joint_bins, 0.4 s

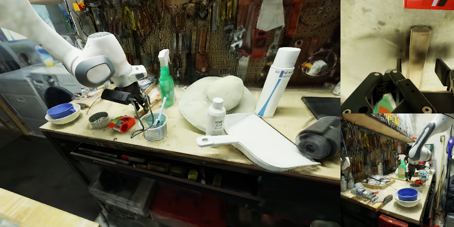R joints -22 19 -3 -128 9 163 -20, 562 -257 23, 27 -7 -96, 25 97 0, 52. Camera 66 -569 365, 79 27 -55, 28 -96 -8

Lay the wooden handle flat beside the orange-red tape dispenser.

129 128 127 128 129 128 127 152
